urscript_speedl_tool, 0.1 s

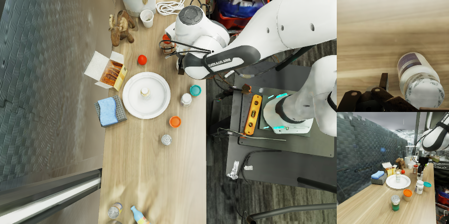R 53 879 376, -1 100 0, -12 -1 -99, 78. Camera 932, -1 99 17, 100 1 0

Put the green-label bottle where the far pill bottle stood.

speedl(in_tool([-0.036, 0.046, -0.180, 0.00, 0.00, 0.00]), a=5)
rq_move(16)
